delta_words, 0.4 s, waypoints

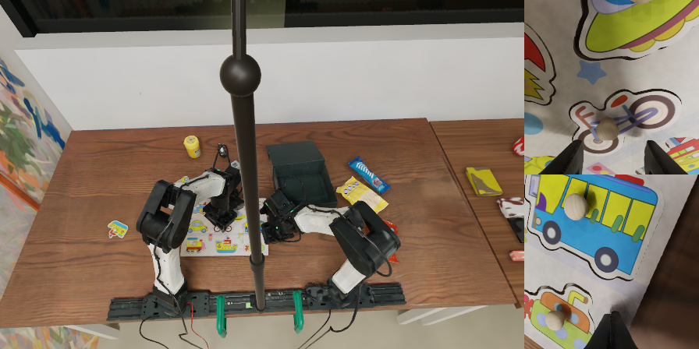R 18 978 406, -42 90 8, 86 38 33, 0. L -144 970 447, -9 99 -14, 78 -2 -63, 36. Camera 997, 0 82 57, 100 0 0

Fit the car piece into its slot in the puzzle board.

R right 7 down 7 near 7 tipnear 1 tipright 1 L left 30 up 43 away 55 tipaway 7 ccw 21 open 4
